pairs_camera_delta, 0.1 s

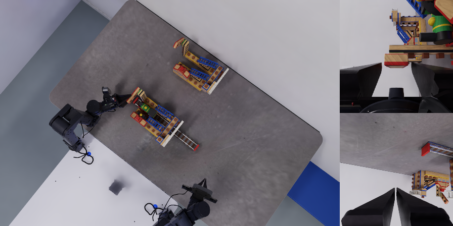R 165 324 1310, 40 -64 66, -91 -38 18, 2. L -204 -82 1407, 93 -36 2, 3 11 99, 48. Camera 1526, -1 -13 -99

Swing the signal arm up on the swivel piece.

R: position x=+0 y=+0 z=+0 grip=-1 | L: position x=+7 y=-4 z=+1 rotation rx=-0.4 ry=-0.2 rz=-0.4 grip=+1
